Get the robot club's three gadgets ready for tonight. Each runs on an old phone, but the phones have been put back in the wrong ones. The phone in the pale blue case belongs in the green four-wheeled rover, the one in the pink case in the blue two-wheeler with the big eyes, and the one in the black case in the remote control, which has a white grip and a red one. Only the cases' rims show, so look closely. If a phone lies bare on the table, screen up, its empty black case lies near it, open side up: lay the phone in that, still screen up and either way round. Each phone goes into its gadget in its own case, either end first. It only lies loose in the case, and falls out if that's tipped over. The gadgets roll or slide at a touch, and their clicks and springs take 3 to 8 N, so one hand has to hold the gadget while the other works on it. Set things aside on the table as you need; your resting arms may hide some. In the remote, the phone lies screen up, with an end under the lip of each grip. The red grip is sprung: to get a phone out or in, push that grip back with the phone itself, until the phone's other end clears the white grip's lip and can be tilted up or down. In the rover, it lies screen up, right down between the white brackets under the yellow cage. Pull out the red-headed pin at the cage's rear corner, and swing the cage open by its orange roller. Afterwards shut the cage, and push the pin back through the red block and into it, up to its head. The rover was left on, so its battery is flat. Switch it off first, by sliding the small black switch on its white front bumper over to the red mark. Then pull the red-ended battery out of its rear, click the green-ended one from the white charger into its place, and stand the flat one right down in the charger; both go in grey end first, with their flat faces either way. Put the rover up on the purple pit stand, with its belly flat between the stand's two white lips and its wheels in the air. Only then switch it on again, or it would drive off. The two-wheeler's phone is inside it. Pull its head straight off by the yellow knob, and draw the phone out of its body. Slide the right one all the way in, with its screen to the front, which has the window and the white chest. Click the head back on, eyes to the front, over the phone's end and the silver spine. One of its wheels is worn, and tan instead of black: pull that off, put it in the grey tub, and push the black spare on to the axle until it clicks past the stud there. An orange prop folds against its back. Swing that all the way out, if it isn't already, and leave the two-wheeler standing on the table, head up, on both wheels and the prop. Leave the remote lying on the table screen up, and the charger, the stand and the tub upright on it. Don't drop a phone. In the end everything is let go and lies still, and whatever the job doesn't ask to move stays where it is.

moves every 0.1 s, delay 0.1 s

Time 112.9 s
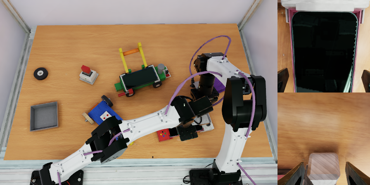C568 R571718324509591459598500522051 L550714303525597506523500403092

L500503502
L500503499
L500503498
L500503498
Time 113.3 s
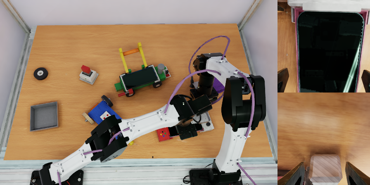C568 R571718324509591459598500522051 L550714304525597506524500403092

L500502498
L500502499
L500502499
L500502499
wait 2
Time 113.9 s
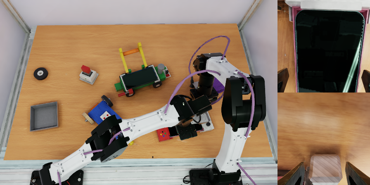C568 R571718324509591459598500522051 L550715303525597506524499403092

hold
L500498499
L500498499
R500499500500500500466 L500498499501501500469
R500499500500499500466 L500498499501501500469
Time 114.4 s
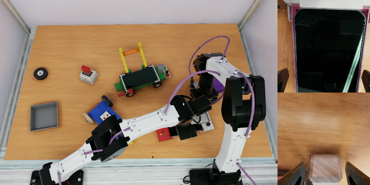C568 R571718324509591459598500522039 L550715303525597506524499403082

R500499500500500500479 L500498499501501500480
R500499500500500500486 L500498500501500501487
R500499500500500500486 L500498501501500501487
R500499500500500500486 L500498501501500501487
L500498502
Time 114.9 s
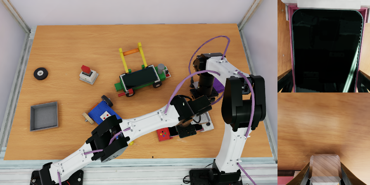C568 R571718324509591459598500522032 L550715303525597505524499403075

L500498501
L500499501
L500499501
L500499502
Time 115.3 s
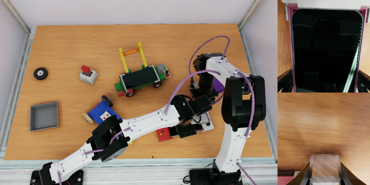C568 R571718324509591459598500522032 L550715303525597505524499403075

L500499502
L496499500
L493500499
L490500499
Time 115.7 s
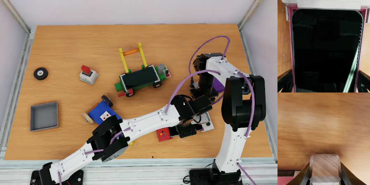C568 R571718324509591459598500522032 L550715303525597505524499403075

L488501498
L487500497
L484501496
L482502496
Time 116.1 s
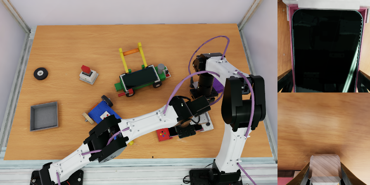C568 R571718324509591459598500522032 L550715303527596506524500403075

L482502496
L484501497
L485501497499500503490
L485501497499500504490
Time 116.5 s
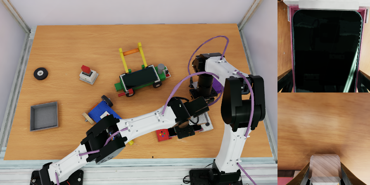C568 R571718324509591459597500522032 L550715303529596507524500403075

L484502497499500504490
L485501497499500504490
L485502497499500504490
R502500501 L487501497498500504490
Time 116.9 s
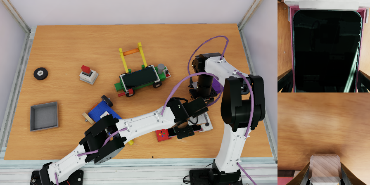C568 R570718323509591459598500522032 L549715303529595508523501403075

R503500501 L489501497498500504490
R503500501 L491501498498500504490
R503500501 L492501498498500503490
R503500501 L493501498498500503490
R503500501 L493501498498500503490
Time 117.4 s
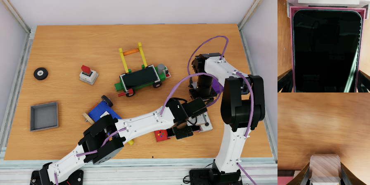C568 R570718323509591459598501522032 L548715303528596508523501403075

R503500501 L493501498498500503490
R502500501 L494501498
R502500500 L495502499
R502500500 L496502499
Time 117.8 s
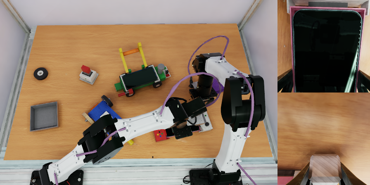C568 R570718323508591459598502522032 L547715302527596507523500403075

R502500501 L497502499
R502500501 L498502499
R502500501 L498502499
R503500501 L499502500
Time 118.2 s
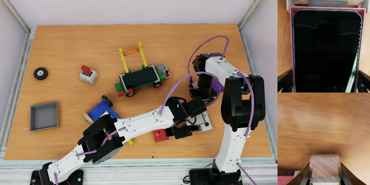C568 R570718323507591459598502522032 L546715302526596506523500403075

R503500501 L500503500
R503500501 L500503500
R503500501 L500502500
R503500501 L501502500
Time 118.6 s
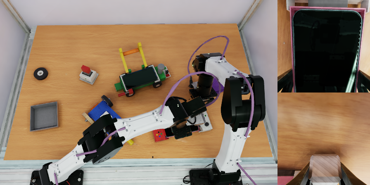C568 R570718323507591459598502522032 L546715302526596506523500403075

R503500501 L501502500
R503500501 L501502500
R503500501 L501503500
R503500501 L501503500
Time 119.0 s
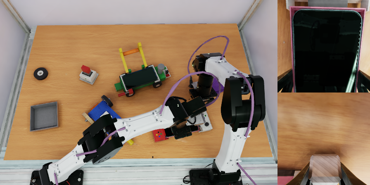C568 R570718323507591459598502522032 L546715302526596506523500403075

R503500501 L502500501501500496490
R503500501 L502498501502500493490
R502500501 L502496501502500490490
L501492501503500488490
L502489501503500487490
L502489501503500486490
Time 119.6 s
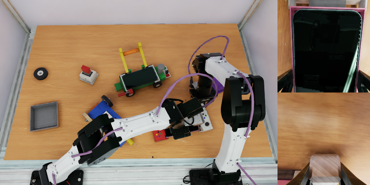C568 R570718324509591459598500521032 L546714302534593509522501403075

L507491502502500490490
L511493502501500493490
L513494502501500495490
L514494503501500495490
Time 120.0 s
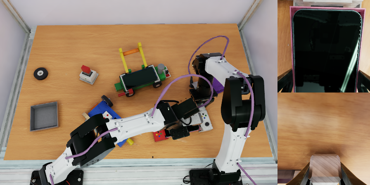C568 R570718324509591459598500521032 L546713302539592510522501403075

L516494503501500495490
L519493503501500495490
L522493504501500494490
L525492504502500493490
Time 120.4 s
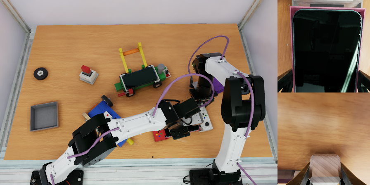C568 R570718324509591459598500522032 L546714302536593508522500403075

L524491503502500492490
L523490503503500491490
L522490503503501491490
L522490503503501491490
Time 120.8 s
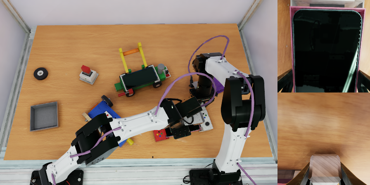C568 R571717324509591459598500522032 L547714303535593508523500403075

L522490503503501491490
L522490503503501491490
L521490503503501491490
L520490503503501491490
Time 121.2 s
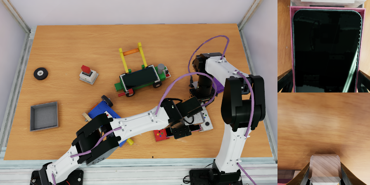C568 R571717324509591459598500522032 L548714303535593508523499403075

L517491503503501492490
L514492502503501493490
L511493502502501495490
L510494503502501495490
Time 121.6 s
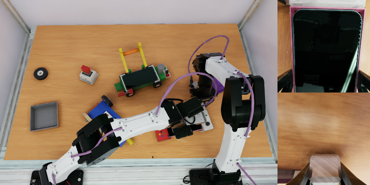C568 R571717324509591459597500523032 L549713303538592508523499403075

L509494503502500495490
R498500499 L508494503502500496490
R498500499 L507495503502501496490
R498500499 L504496502
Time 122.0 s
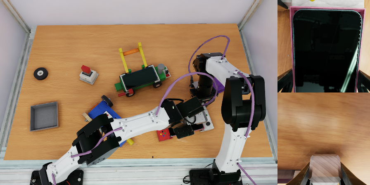C568 R571717324510591460597500524032 L551713303540591509523499403075

R497500498 L502497502
R497500498 L502497501
R497500498 L502497501
R497500498 L502498501
R498500498 L502498502
R498500498 L502498502
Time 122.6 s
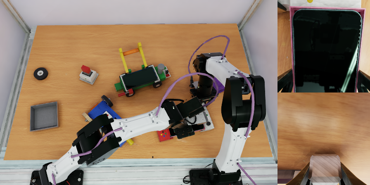C568 R571717324510591460597500524032 L551713303540591509522500403075

R498500498 L501498502
R498500498 L501498501
R498500498 L501498501
R498500498 L500498501
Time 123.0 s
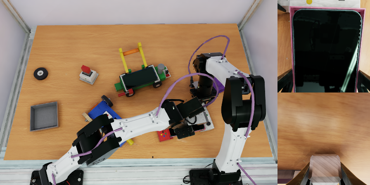C568 R571717324510591460597500524032 L551713303541591509522500402075

R498500498 L500498501
R498500498 L500498501
R499501499 L500498501
R499500499 L500498501
L500498501
R498500500 L500498501
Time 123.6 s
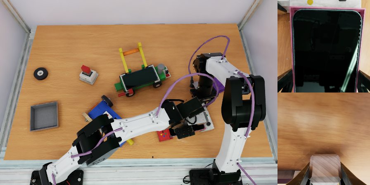C568 R572717324510591459597500523032 L552713303541591509522500402075

R498501500
hold
L503497501
L507496502
L509493502
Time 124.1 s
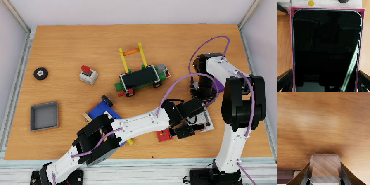C568 R571718323509591459598500522032 L552712303541591509522500402075

L510490502
L506492500
L499497497497499505490
L494497495496499507490
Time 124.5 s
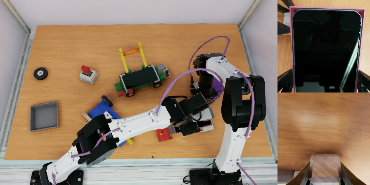C568 R571718323509591459598500522032 L556704305547587512522502402075

L493492494496499507490
L493497494496499507490
L493504494496499507490
L478510489496500508490
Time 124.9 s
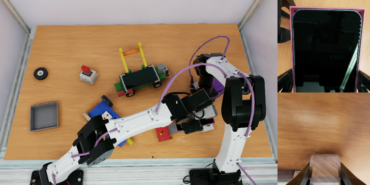C568 R571718323509591459598500522032 L557698305547587512522502402075

L464512484496501508490
L459511483497501508490
L458493484498501504490
L466475488
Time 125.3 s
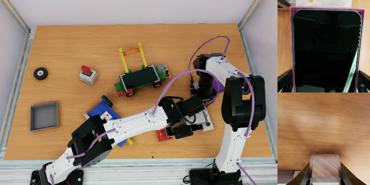C568 R571718323509591459598500522032 L543705299536593507520500402075

L471473492501501496490
L467478491
L465485491500501499490
L465493490
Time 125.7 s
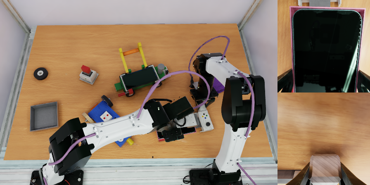C568 R571718323509591459598500522032 L535699297539592509519502402075

L463492489498501502490
L462490488499502501490
L465491489
L462491487
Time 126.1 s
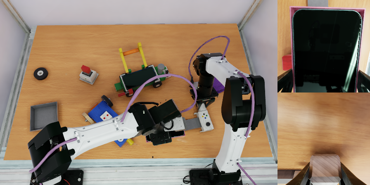C568 R571718323509591459598500522032 L522696293538592509516503401075

L461491487498501501490
L463495487497501502490
L461495486496502503490
L459496485496502503490
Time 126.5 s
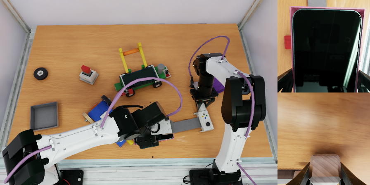C568 R571718324509591459598500522032 L512692290540591511515505401075

L451499481495502505490
L461501482494502505490
L460501482494502505490
L459503481493502505490
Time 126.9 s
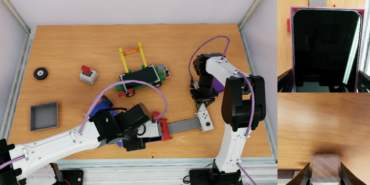C568 R571718324509591459598500522032 L502690287540591511513507401075

L450506479493502507490
L446504479493503507490
L447504479493503506490
L451506479493503507490
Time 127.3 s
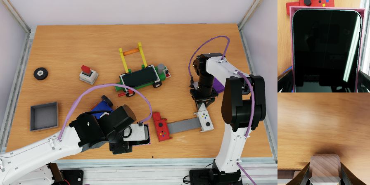C568 R571718324509591459598500522032 L490688285539591512512508401075

L450510479492503507490
L450511479491504508490
L456512481491503507490
L455513480491504507490
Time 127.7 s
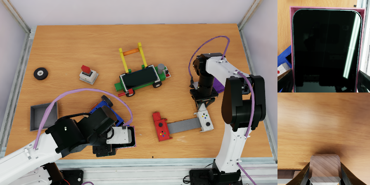C568 R571718324509591459598500522032 L476688283537592512511509401075

L454514479491505507490
L462514481490504506490
L462515482490504506490
L462516482489505506490
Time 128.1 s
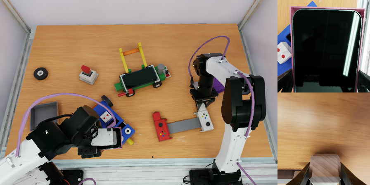C568 R571718324509591459598500522032 L464690282535593513510510401075

L458521483489505506490
L457522484489505505490
L462524485489506504490
L465526486488507503490
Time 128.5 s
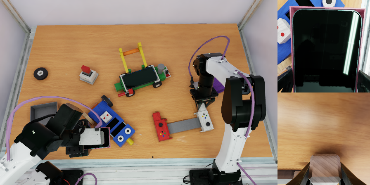C568 R571718324509591459598500522032 L451694284531594514511511401075

L467529489488508502490
L468531491489508501490
L475528490489508500490
L478527493490509498490
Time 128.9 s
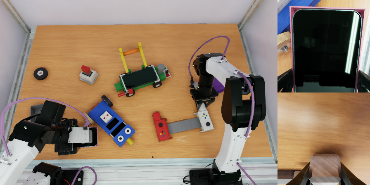C568 R571718324509591459598500522032 L440702285526596510510508401075

L480525496491509497490
L483523496491507496490
L489520493492506496490
L496517491493506495490
